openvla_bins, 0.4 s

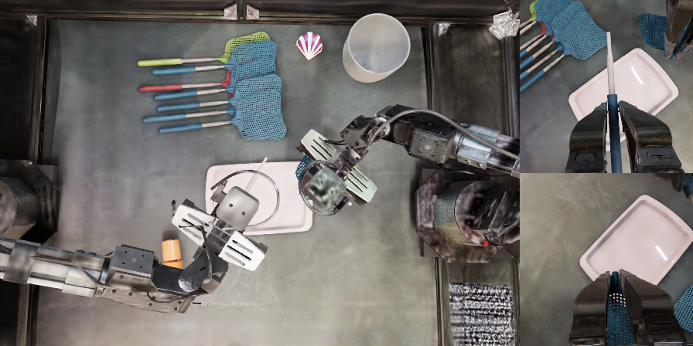R 88 36 739, -44 51 74, -73 -68 4, 8. L -37 55 700, 31 -46 83, 85 53 -3, 11. Camera 854, 4 -10 -99

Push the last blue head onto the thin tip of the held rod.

135 92 123 118 117 110 0 152 123 128 126 126 127 0
